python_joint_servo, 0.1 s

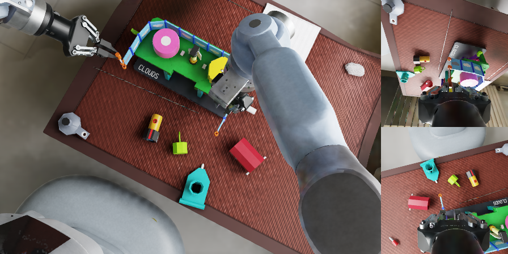R joints 51 65 -108 82 18 35 -55, 463 -148 182, -20 6 -98, 25 97 1, 20. L joints -34 -27 89 -99 120 -10 -35, 462 125 198, 17 -69 -71, 97 24 0, 9. Camera 266 -169 1118, 13 7 -99, 45 -89 0
right.servo_j([0.895, 1.133, -1.887, 1.438, 0.308, 0.619, -0.961])
right.gripper.move(0.020)
left.servo_j([-0.585, -0.469, 1.545, -1.734, 2.100, -0.171, -0.607])
left.gripper.move(0.009)

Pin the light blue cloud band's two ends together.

right.servo_j([0.862, 1.095, -1.857, 1.493, 0.141, 0.748, -0.934])
left.gripper.move(0.000)
